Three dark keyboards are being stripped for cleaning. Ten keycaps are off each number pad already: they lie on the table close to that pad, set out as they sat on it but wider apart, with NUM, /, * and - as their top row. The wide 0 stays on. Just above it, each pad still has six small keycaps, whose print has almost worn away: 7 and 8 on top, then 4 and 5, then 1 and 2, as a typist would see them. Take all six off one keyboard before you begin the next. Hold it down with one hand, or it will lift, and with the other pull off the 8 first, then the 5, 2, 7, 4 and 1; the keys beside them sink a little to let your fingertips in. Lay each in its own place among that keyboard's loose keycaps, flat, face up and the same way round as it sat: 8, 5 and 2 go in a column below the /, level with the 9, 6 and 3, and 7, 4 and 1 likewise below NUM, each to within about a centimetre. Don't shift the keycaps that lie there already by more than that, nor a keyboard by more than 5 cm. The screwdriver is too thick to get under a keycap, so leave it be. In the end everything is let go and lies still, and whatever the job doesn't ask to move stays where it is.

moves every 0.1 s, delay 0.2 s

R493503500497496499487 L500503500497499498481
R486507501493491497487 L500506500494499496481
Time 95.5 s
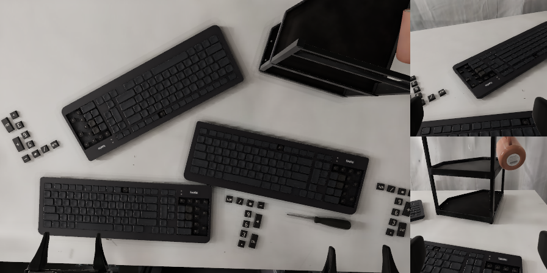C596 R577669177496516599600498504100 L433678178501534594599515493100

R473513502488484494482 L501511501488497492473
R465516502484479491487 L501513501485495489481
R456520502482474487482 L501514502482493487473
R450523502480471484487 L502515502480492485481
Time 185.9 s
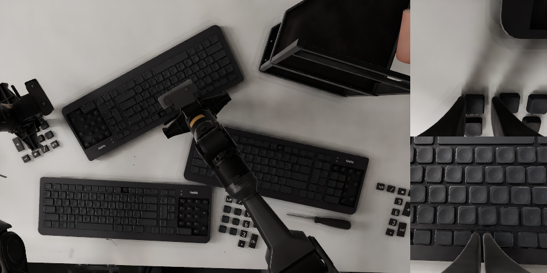C596 R493714247475591534587505550007 L397718237501600498548498412024

R548481481490531507505 L521480496
R549485480490532506506 L540481492501498501492
R548487480490532506505 L555483489501497501492
R548489480490532505507 L568483488503497501492
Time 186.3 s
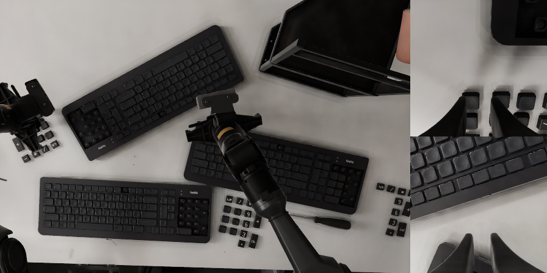C596 R510708239481594529597514518017 L401714236501600499547498412022

R548490480490532505505 L573483488504497501495
R547492479490533504506 L576483488504498501495
R546494479490533504500 L577484487504498500500
R545496479491533503500 L577486486504499500500
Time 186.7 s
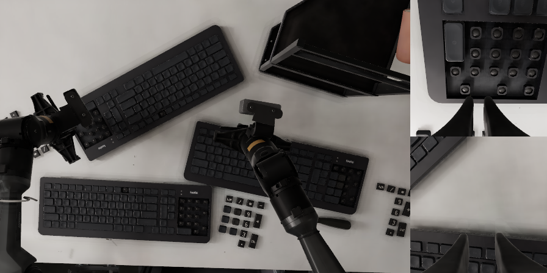C596 R526705232487596524597517482026 L425709231500600499549499413011

R545497479491533503500 L577488486504499500500
R544499480492533503500 L578490486504500499491
R544499480492533502500 L578491487504500499491
R543501480492533502500 L578493487504499498500
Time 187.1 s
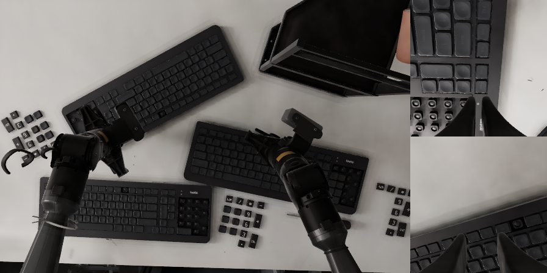C596 R541704224493598517583516447029 L452706225501600502548501412004

R542502480492533502500 L578493488504499498500
R541503480493534502500 L579494490504498497500
R540504480493534501500 L579498490503497497500
R539503480493534501500 L579502488502496497500
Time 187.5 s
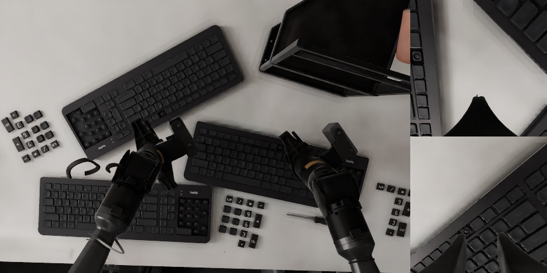C596 R556704217496599511559511420029 L479704219503600505547503412000

R539501481494534501500 L578504486501495497500
R538499481494534500500 L578506486500494497500
R538499481494534500500 L577507485500493497500
R535501482494531500500 L571508487500493497500
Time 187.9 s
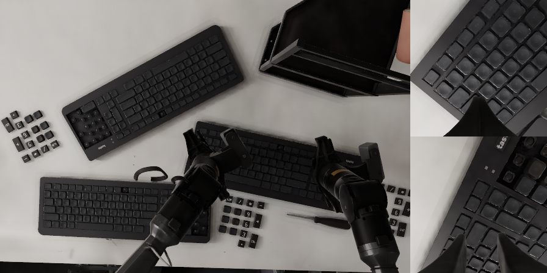C596 R567705211498600505530505405029 L504705216508599508549503413000

R532504483495529500500 L565508488500492498500
R525511487496523500500 L549506491499493499500
R519516490497519500500 L535505494499494500500
R511513496498512500500 L517502498500496501500
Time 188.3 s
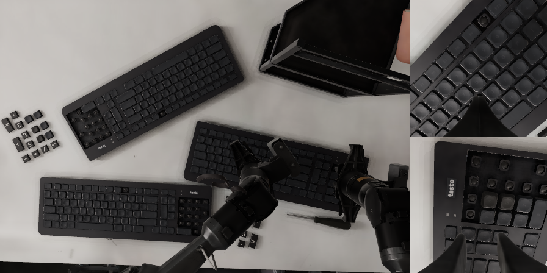C596 R580706204499600498493498400029 L532709209512599508555500416000

R505509500499507500500 L505500501501497501500
R502506502500504500500 L499498503
R501504502 L498498504
R501504501 L498498504
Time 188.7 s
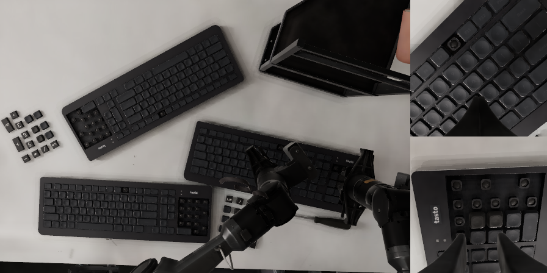C596 R583708202499600495481495402029 L539711207512599507557499418000

R501504501 L498498504
R501504501 L498498504
R501503501 L498498503
R500501500 L499499501
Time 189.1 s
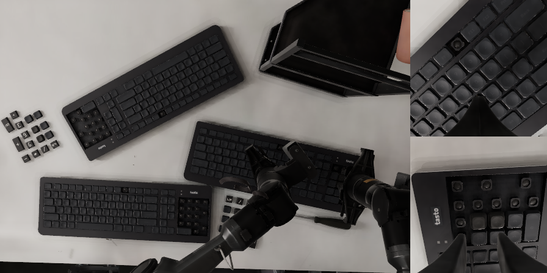C596 R583709202499600496480496402029 L539710208511599508558500419000

hold
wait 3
R504507500500499500505 L501511500
R508515500500499500505 L502523500
R507518500 L502525500
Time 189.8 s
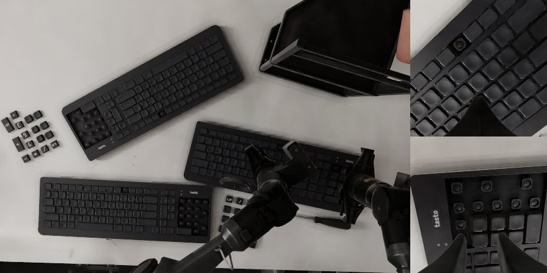C596 R584709202499600496479495402030 L539710208511599509558501419000

R504516501 L501523500
R501513500 L495525496497501502500
R500511500 L490531492495501505500
R500507499 L482545486492501509500
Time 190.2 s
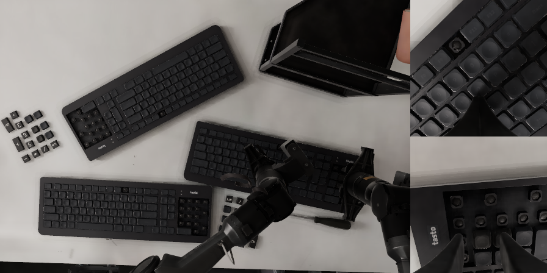C596 R586715202499600496478495403033 L539716208510599508558501419000

R500504499 L474560480489500514500
R500504499 L475558480490500513500
R500504500 L477555482490500512500
R500504499 L478554483491501512500
R500504499 L477554482491501512500
R500504499 L478554482491501512500
R500504499 L478554483491501512500
R500504499 L477554482490500512500
R500504500 L477554483491500512500
R500502499500499500467 L478554483491500512500
R500500499500500500467 L478554483491501512500
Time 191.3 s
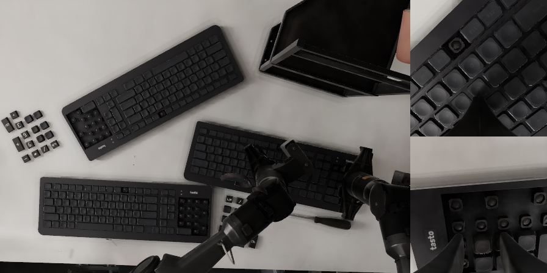C596 R586716202499600496478496403033 L539716208510599508558501419000

R499500498500500500482 L477554483491501511500
R500500500500500500487 L477554483491501511500
R500500500500499500486 L477555483491500512500
R500500500500499500486 L477555482490500512500
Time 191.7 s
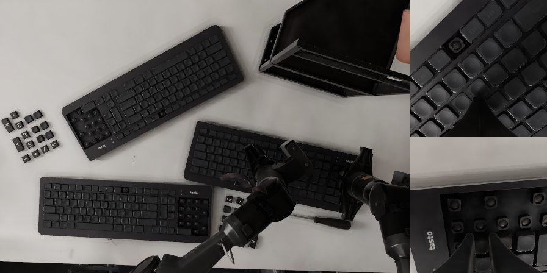C596 R585716202499600496478496403014 L539716208510599508558501419000

R500496500 L477554482490500512500
R500492500500498500490 L477554482490501512500
R500485500 L478554482491501512500
R500479501 L478554482491501512500
R511481496 L478554482491500512500
R521483491 L477554483491500512500
R538492484 L477554483491500512500
R549497477 L477554483491501512500
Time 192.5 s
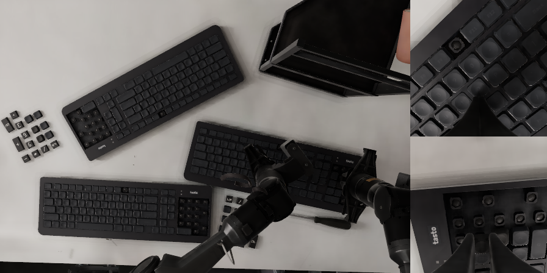C596 R587712201499600496478496403014 L539716208510599509558501419000

R555499473500498500490 L477554483491501512500
R557497474 L477554483490500512500
R548499479502498499490 L477554483490500512500
R540501484503498499490 L478554483491500512500
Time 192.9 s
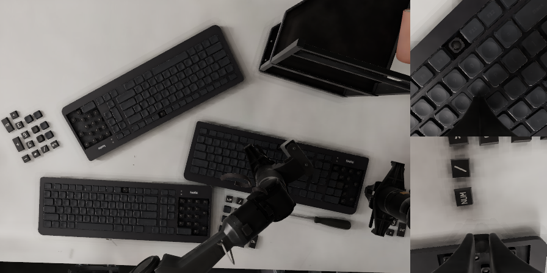C596 R603712193497600495476494403014 L539716208510599509558501419000

R523509492502498499490 L477555482491501512500
R511516497502497499490 L477555482491501512500
R503514500 L478554483491501512500
R501508500 L477554482490501512500
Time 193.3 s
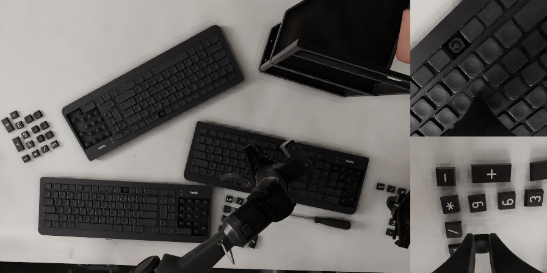C596 R615713188498600497476496403014 L539716208510599509558501419000

R501502501 L477554482490500512500
L478554483491500512500
L478554483491500512500
L477554483491501512500
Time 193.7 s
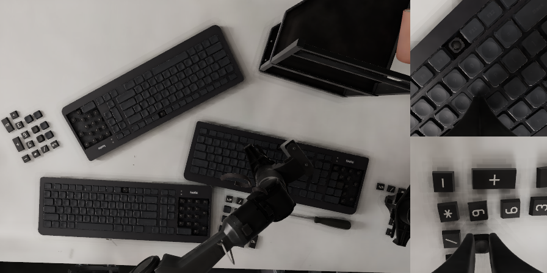C596 R615716187498600497478497403014 L539716208510599509558501419000

L477554483491501512500
L478554483491501512500
R501505500500500500505 L478554483490500512500
R501509500 L478554483491500511500
R501507500500500500514 L477555482490500512500
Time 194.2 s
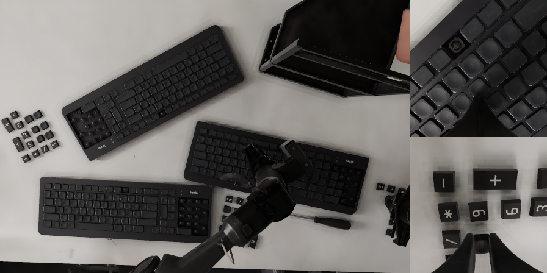C596 R615716187498600497479497402014 L539716208510599509558501419000

R500503500499500500510 L478554483491501512500
R498491500 L477554482491501512500
R497481501 L478554483491501512500
R487478505500500500507 L477554483491501512500
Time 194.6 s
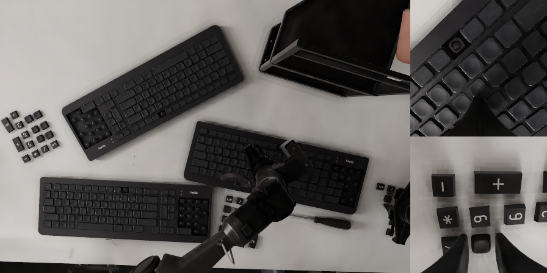C596 R616718187498600497479497402025 L539716208510599508558501419000

R476478509500500499507 L477554482490500512500
R460485513 L478554483491500512500
R449490516 L478554483491500512500
R443494517 L478554483491501512500
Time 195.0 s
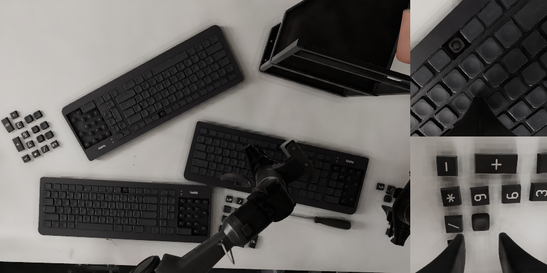C596 R611714189498600497479497402031 L539716208510599508558501419000

R442495515499500500500 L477554483491500511500
R450499512 L477554483491501512500
R459502511 L477555483490501512500
R476506507 L477554482490501512500
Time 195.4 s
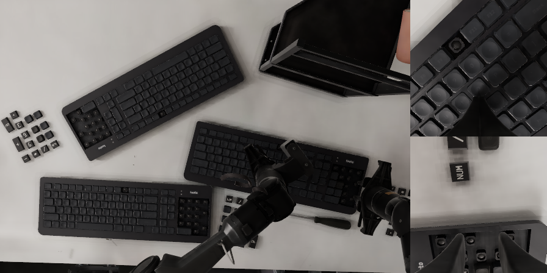C596 R593713195499600497480496402031 L539716208510599508558501419000

R489509504 L478554482491500512500
R497509502 L478554482491500512500
R498510501 L478554483491500512500
R498507499 L477554483491501512500
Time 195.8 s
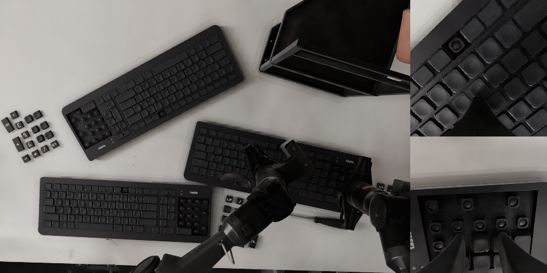C596 R585715197499600495480495402031 L539716208510599508558501419000

R497504499 L477554483491501511500
R498504499 L478554483491501511500
R498504499 L477555482490500512500
R498504499 L477554482490500512500
R498504499 L477554482490500512500
R498504499 L477554482491501512500
R498504499 L478554482491501512500
R499503500502500499500 L478554483491501512500
R500502500505500499500 L477554483491500512500
R500502500504500499469 L477554483491500512500
R500502499503500499469 L478554483491500512500
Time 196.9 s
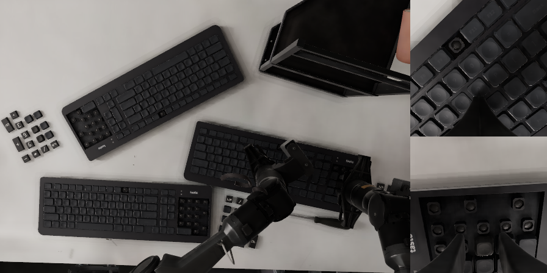C596 R585716197499600496480496402031 L539716208510599508558501419000

R500502503503500499484 L477554483490501512500
R500502502502500500486 L477554483491501512500
R500502502502500500486 L478554483491501512500
R500502502502500499486 L478554482491500512500
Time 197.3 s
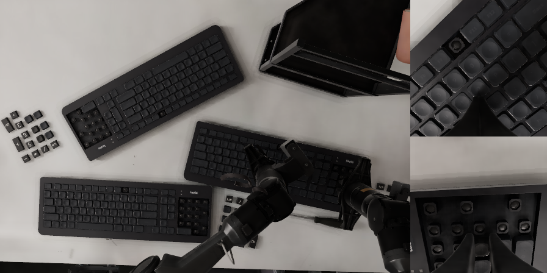C596 R585716196499600499480498402015 L539716208510599508558501419000

R500497501500500499490 L478554483491500511500
R500492501499501500490 L477554483491500511500
R500485501 L477554483490501512500
R500479502 L477555482490501512500
R510481496 L477554482491501512500
R521485491 L478554482491500512500
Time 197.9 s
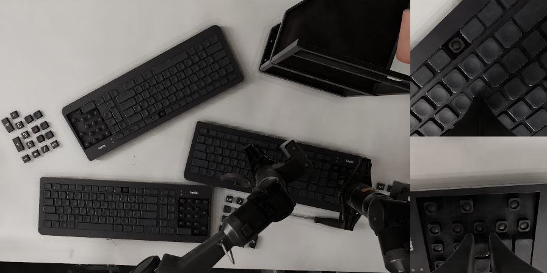C596 R585715196499600498480498402015 L539716208510599509558501419000

R538494481 L478554482491500512500
R549499472 L477554482490501512500
R554499468 L477554483491501512500
R556497469501499499490 L477554483491500512500
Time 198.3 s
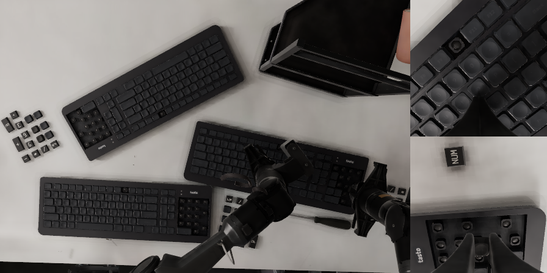C596 R594712193499600498478498402015 L539716208510599509558501419000

R547499476 L478554483491500512500
R538501481 L477554483491500512500
R522510489 L477554483491501512500
R510519495 L478554483491501511500
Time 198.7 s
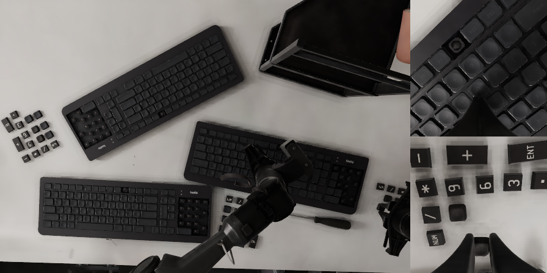C596 R611712183498600498477497403015 L539716208510599509558501419000

R502517499 L477554483490501512500
R500509500 L477554482490500512500
R500502500 L477554482491500512500
L478554482491500512500
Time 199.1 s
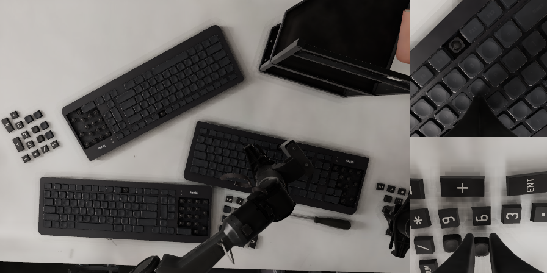C596 R615716181499600498479498402015 L539716208510599509558501419000

L478554483491501512500
L477554483490501512500
L477554483491501512500
L478554483491500512500
R500503500500500500504 L478554482491500512500
R500505499 L478554483491500511500
R500504500500500501514 L478554483491501511500
R500502500500500501509 L477554483490501512500
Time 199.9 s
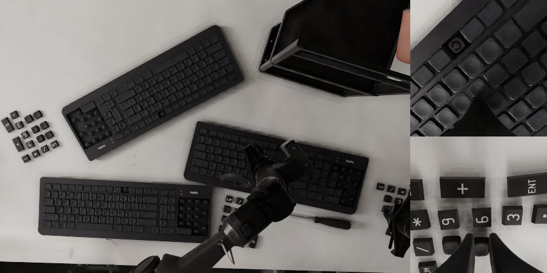C596 R615717181499600499479498402015 L539716208510599509558501419000

R498492501 L477555482490501512500
R497483501 L477554482491500512500
R487480506500500499507 L478554483491500512500
R476479511500500499507 L478554482491500512500
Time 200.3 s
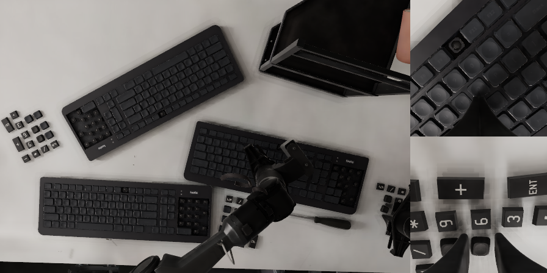C596 R615718180498600499479498402024 L539716208510599509558501419000

R460485517 L477554482490501512500
R450490520 L478554483491501512500
R444494522 L478554483491501512500
R442495522 L478554483491500512500
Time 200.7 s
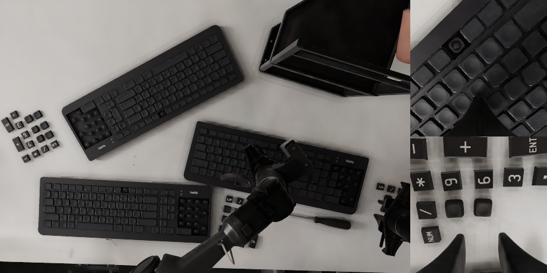C596 R606713184498600498479498402030 L539716208510599509558501419000

R451498519 L477554483491500512500
R460502516 L477554483491500512500
R477507509 L477554483491500511500
R490510505 L477554483491501512500
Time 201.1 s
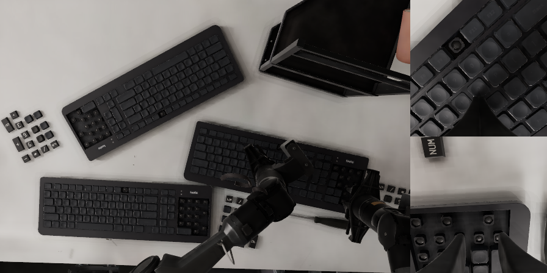C596 R589713191499600499480499402030 L539716208510599509558501419000

R498509504 L477555482490501512500
R500509502 L477555482490501512500
R500507500 L477554482490500512500
R500504500 L478554483491500512500
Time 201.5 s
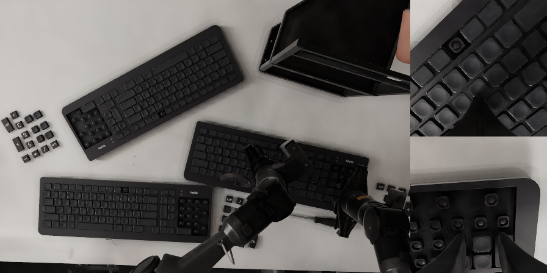C596 R583716192499600498479498402030 L539716208510599509558501419000

R500503499 L478554482491500512500
R500503499 L478554483491501512500
R500503499 L477554483491501512500
R500503499 L477554483491501512500
R501503499 L478554483491500511500
R501503499 L478554483491500512500
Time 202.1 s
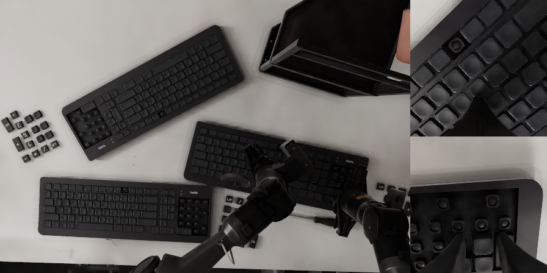C596 R583716192499600498479498402031 L539716208510599509558501419000

R500502499500500500470 L477554482490500512500
R500500499500500500470 L477554482490501512500
R500501501500500500485 L478554483491501512500
R499501500500500500486 L478554483491501512500
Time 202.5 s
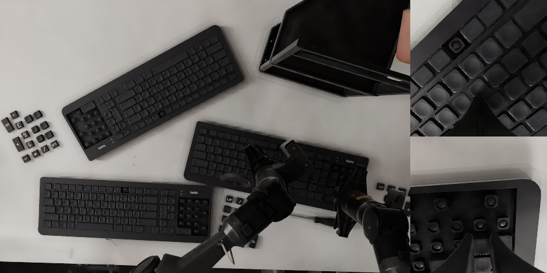C596 R583716192499600498479498402016 L539716208510599509558501419000

R499501500500500500486 L477554483491500512500
R499501500500500500486 L477554483491500512500
R499497500 L478554483491500512500
R499492500 L478554482491501512500
R500486500 L478554483491501511500
R500480501 L477554483491500511500
R510481495 L477555483490500512500
R521483489 L477555482490500512500
R538490479 L477554482491501512500
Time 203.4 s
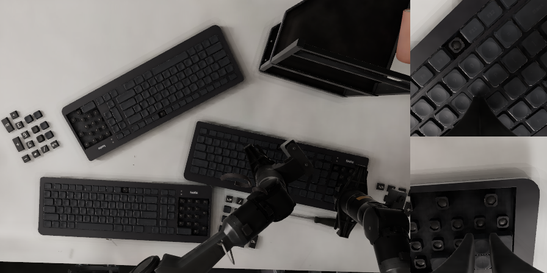C596 R583715192499600498478498402015 L539716208510599509558501419000

R549494469 L478554482491501512500
R554495465 L477554482491501512500
R555495466 L477555482490501512500
R547497472 L477554483490500512500
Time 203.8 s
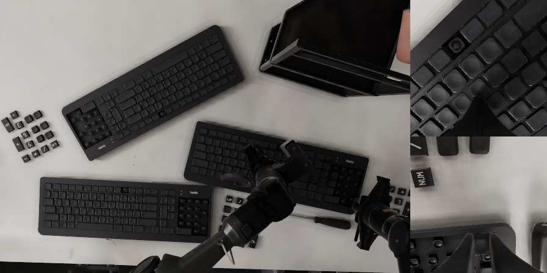C596 R596712185499600498477498403015 L539716208510599509558501419000

R539500477 L477554483491500512500
R522509488 L478554482491500512500
R510517495 L478554482491501512500
R503514499 L477554482491501512500
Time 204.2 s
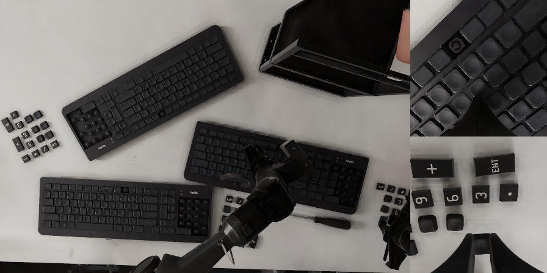C596 R610713175498600497478497403015 L539716208510599509558501419000

R502506501 L477554483491501512500
R502500501 L477554483491500512500
L477555483490500512500
L477554483490501512500
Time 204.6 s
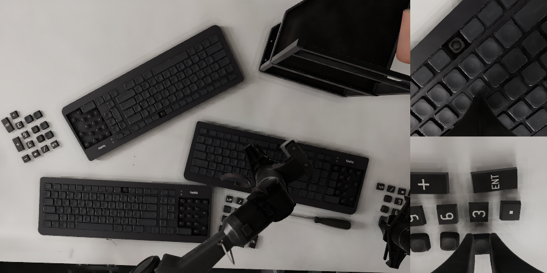C596 R612717174498600498479498402015 L539716208510599509558501419000

L477554483491501512500
L477555482491501512500
L478554482491500512500
L478554482490500512500
